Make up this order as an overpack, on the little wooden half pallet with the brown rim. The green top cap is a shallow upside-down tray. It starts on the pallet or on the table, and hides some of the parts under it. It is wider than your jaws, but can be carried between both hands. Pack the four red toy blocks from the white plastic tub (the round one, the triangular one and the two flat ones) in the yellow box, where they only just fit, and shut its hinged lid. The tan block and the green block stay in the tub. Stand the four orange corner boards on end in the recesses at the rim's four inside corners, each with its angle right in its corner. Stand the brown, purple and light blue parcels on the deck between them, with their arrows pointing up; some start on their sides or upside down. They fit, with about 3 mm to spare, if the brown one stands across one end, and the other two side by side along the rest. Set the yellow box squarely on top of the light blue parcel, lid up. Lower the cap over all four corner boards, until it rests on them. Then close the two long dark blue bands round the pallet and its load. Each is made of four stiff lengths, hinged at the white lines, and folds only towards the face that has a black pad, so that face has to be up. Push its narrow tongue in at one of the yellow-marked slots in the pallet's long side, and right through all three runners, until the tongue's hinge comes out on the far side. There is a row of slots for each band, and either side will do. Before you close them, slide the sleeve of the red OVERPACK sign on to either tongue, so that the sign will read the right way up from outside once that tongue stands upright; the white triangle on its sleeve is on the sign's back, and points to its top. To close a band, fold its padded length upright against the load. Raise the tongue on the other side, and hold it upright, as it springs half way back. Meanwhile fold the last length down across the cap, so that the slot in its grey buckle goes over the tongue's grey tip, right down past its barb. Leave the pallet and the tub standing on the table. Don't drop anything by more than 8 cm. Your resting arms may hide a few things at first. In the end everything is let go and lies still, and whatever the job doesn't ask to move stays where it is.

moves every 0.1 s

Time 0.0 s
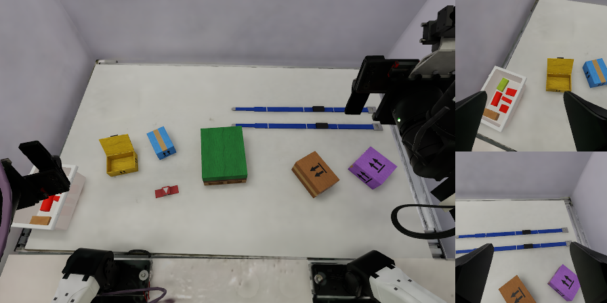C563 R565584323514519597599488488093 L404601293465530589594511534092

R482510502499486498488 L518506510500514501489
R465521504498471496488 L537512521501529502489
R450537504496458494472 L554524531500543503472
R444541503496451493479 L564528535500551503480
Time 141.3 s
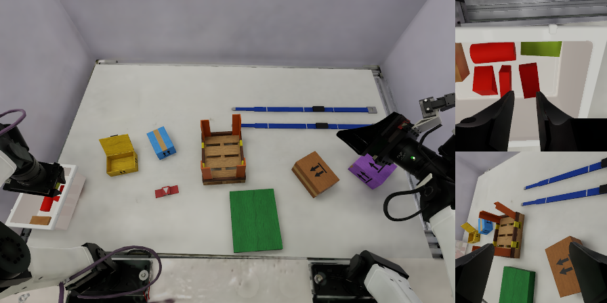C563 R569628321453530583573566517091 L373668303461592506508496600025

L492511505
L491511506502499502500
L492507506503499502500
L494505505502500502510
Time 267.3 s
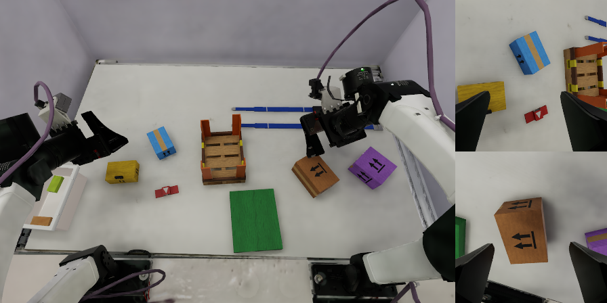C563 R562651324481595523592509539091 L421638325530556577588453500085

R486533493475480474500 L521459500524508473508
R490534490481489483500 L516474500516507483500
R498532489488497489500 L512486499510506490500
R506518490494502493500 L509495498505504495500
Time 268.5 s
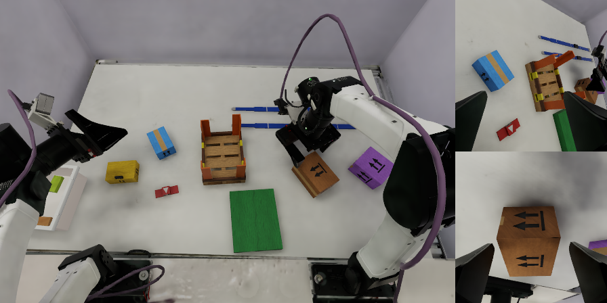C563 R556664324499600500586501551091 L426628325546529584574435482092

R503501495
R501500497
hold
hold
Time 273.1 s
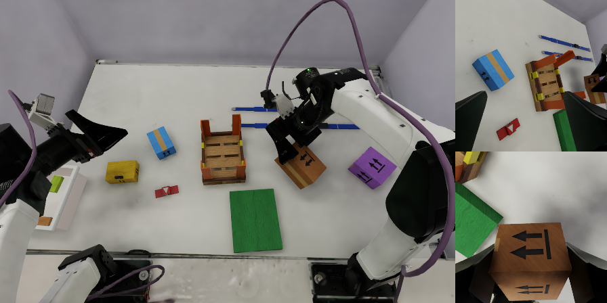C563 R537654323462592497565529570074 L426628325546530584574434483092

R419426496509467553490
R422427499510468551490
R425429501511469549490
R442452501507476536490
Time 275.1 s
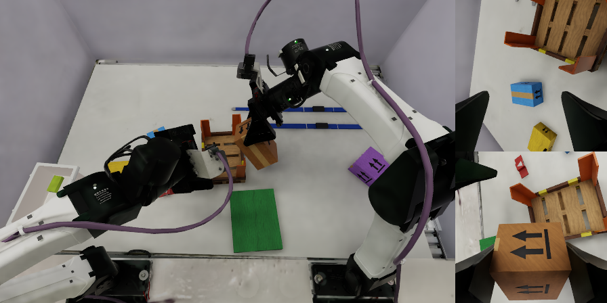C563 R508632326420557483510542590074 L474633315540558571523569431087

L541477501523521545500
L543477500523521545500
L544477499523522545500
L546478498522522546500
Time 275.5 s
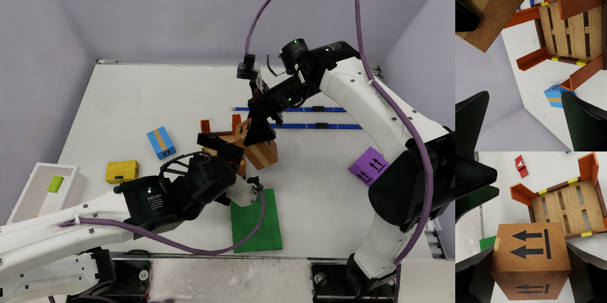C563 R508632326420557483510542590074 L489633313532561573473579445087

L547479497522522546500
L552480495521524543500
L556483493520525540500
L548488494515521531500
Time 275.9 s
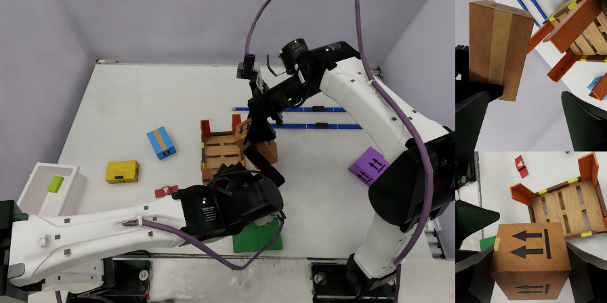C563 R508632326420557483510542590074 L506634310527560575432567470087

L538493495511516523500
L521491497507509514500
L511487499506505507500
L507484499505502503500
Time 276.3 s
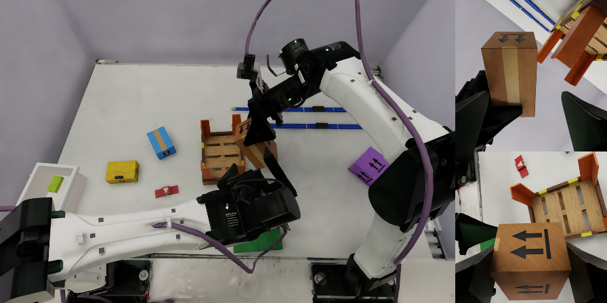C563 R508632326420557483510542590074 L512636309525561575420557481087

L506483499505501501500
L506484499504501500500
L506484499504501500500
L506486499503501499500
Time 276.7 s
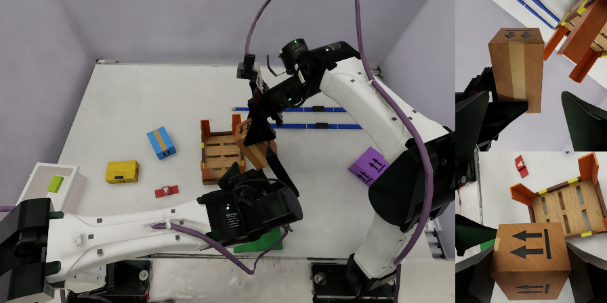C563 R508632326420557483510542590074 L513633309526559576420557483087

L503492499
L500497500
hold
hold
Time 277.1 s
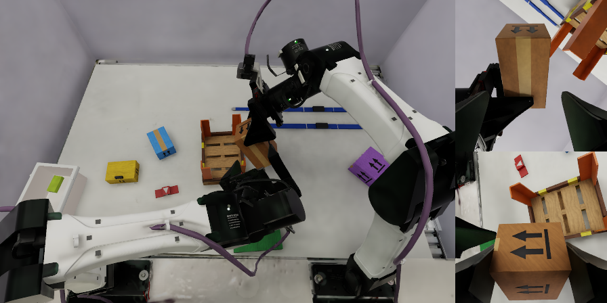C563 R508632326420557483510541590074 L514632309526558577420557484087

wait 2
L503501510500500497500
L506502517500500496500
L508503522500501494500
L509505521500501494500
L507508518499501496500
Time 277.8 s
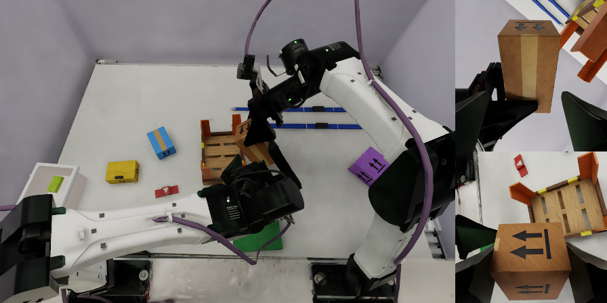C563 R508632326420558483511542590074 L514632313527556578421559485087

L506510513
L503512513499500499500
L501512512
L500512511499499500500
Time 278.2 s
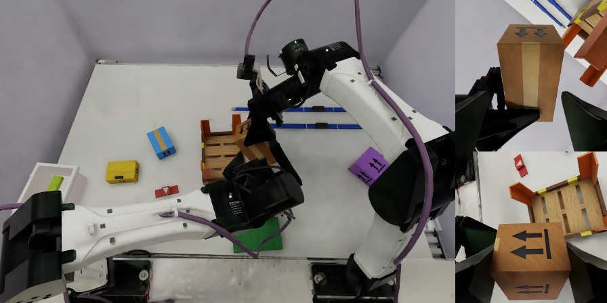C563 R508632326420558483511542590074 L515633315527556578421559485087

L500512509498500501500
L501514508
L501514506498500501500
L502511505
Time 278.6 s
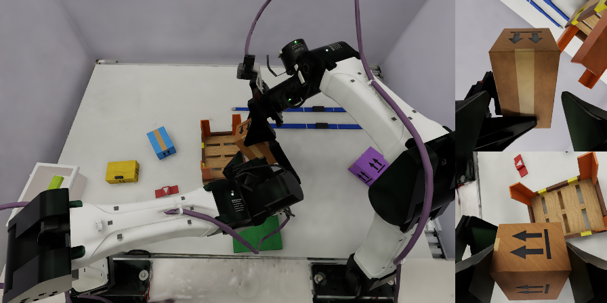C563 R508632326420558483511542590074 L515635317525557578419557484087

L502509504
L501506504
L501506504
L501506504
L501506503
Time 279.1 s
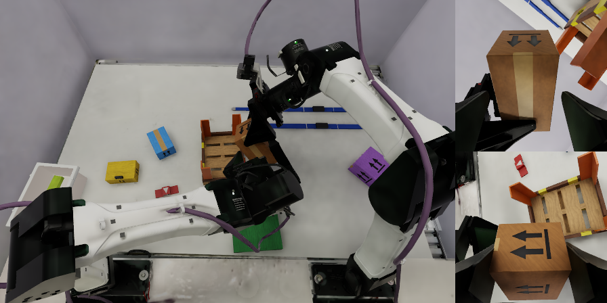C563 R508632326420558483511542590074 L515636317525557578420557484087

L502505502
L501504500
L500503499
L499502499
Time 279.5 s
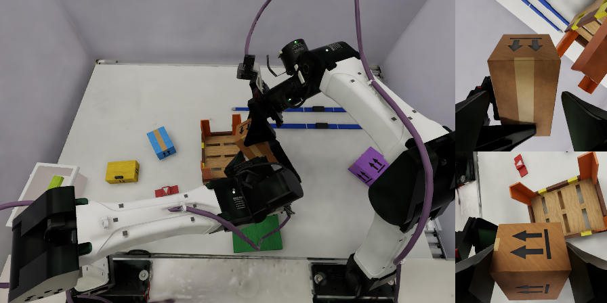C563 R508632326420558483511542590074 L516637318526558577420558484087

L499502499
L498502500
L498502500
L498502500500500501463
L498502499500500501463
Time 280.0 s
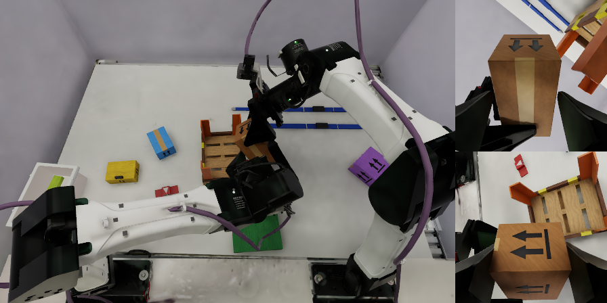C563 R508632326420558483511542590074 L516637318526558577420558484068

L498502499500500501473
L499501500500500500491
L499501500500500500491
L499501499500500500491
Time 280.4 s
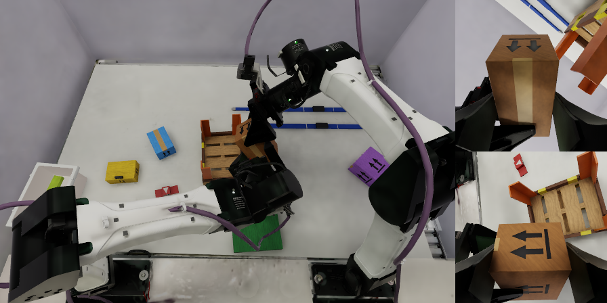C563 R508632326420558483511541590074 L516637318527558577420558484059

R499499500500500501519
R499499500500500501519
R499499500500500501516
L500496500
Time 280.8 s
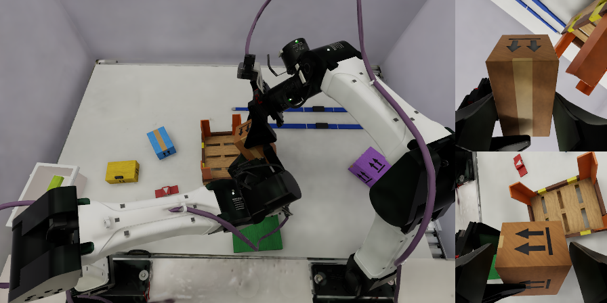C563 R508632326420558484511541591091 L515638317526559577419557484059

L501495501
R499502500 L501495501
L501495501
R504500502 L501495501
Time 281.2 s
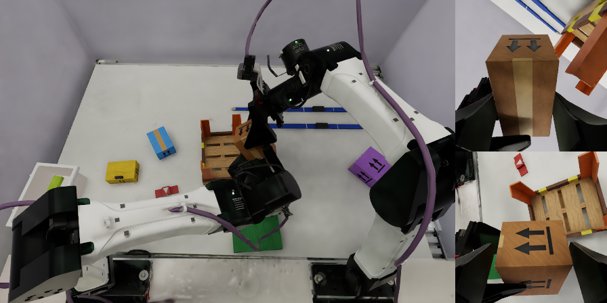C563 R508632325420558483511541590091 L515639317526559577419557484059

R509499503499501500500 L501495501
R514495503 L501495501
R518492503 L501495501
R519490503499499500500 L501495501
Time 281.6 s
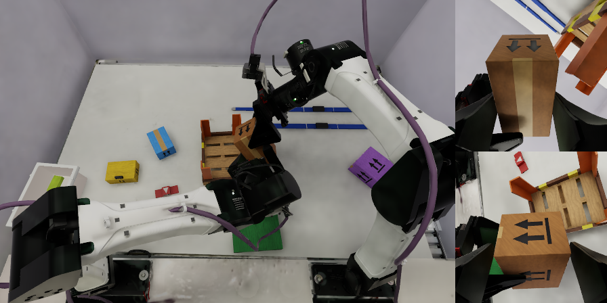C563 R512632326420558483513543589091 L515639317526559577419557484059

R516488503 L501495501
R510490502 L501495501
R508495502 L501495501
R506497503 L501495501
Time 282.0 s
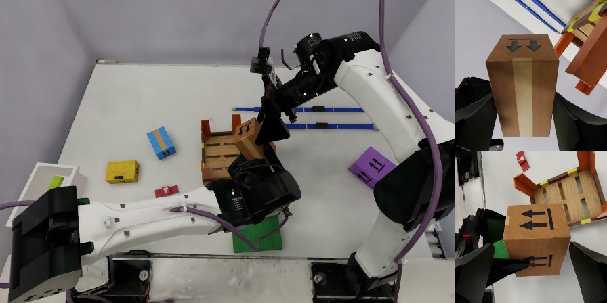C563 R515627325420558483512542590091 L515638317526559577419557484059

R507496506501499500500 L501495501
R507497508 L501496500
R506500508 L500497500
R504501507
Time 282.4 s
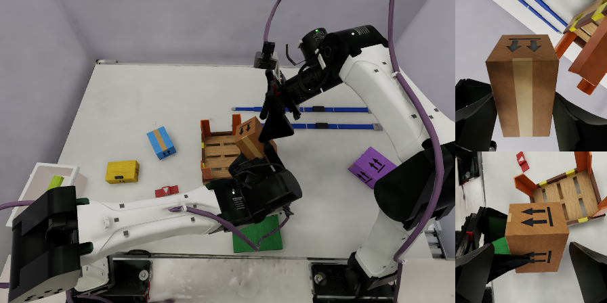C563 R516625326420558484511541591091 L516638317526558577420557484059

R503504506
R502506505
R502506505
R502506506
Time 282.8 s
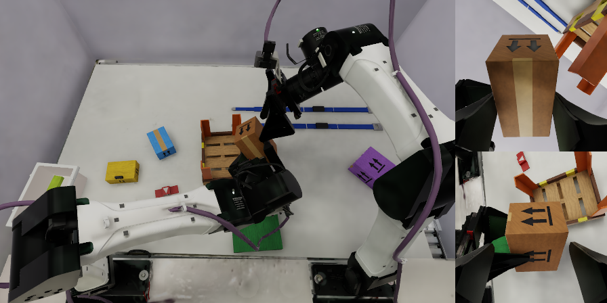C563 R517625327420558484511541590091 L516638317526558577419557484059

R502505505
R501502503
hold
R500498499
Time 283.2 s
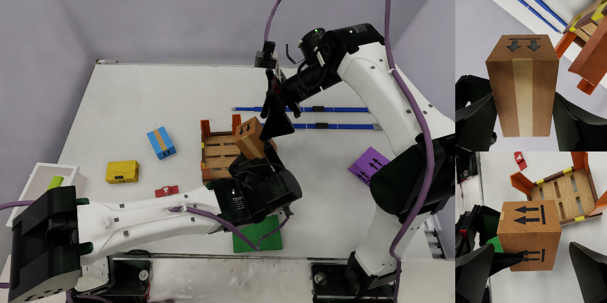C563 R517626328420558483511541590091 L516638317526558577419557484059

hold
hold
hold
hold
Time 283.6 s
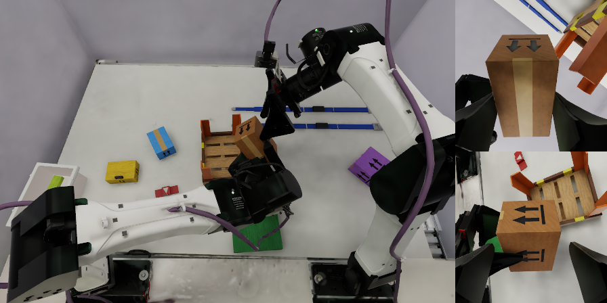C563 R517626328420558483511541590091 L516637317526558577420557484059

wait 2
R511495507501509504500 L487492497489492499490
R523491514502518508500 L474483494478484498490
R542490513501533512500 L467473496468475490490
R556488512502544514500 L460471500462467484490
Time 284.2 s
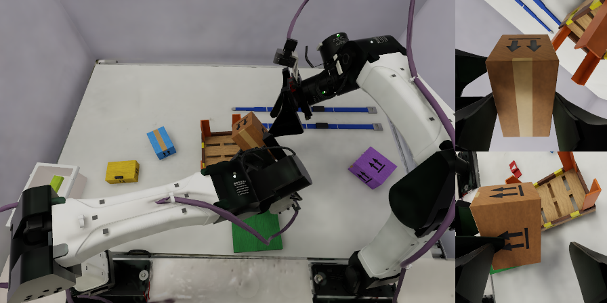C563 R525627328414551497524546586091 L513626318524568569427560466059

R562493505500550514500 L456488506459463482490
R560490508502552516500 L461514500454465483490
R562494513502554515500 L469536494451469484490
R568499516501557514500 L474543490449471484490
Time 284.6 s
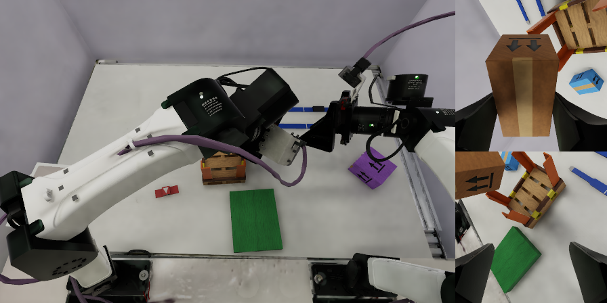C563 R545628323419541541558553562091 L501615326521582552461556427059

R567501513499556515500 L477542492450471482490
R566501508498555516500 L481536494451471480490
R556497504500544513500 L485555496453473485490
R547495503501535510500 L488576495453476490490
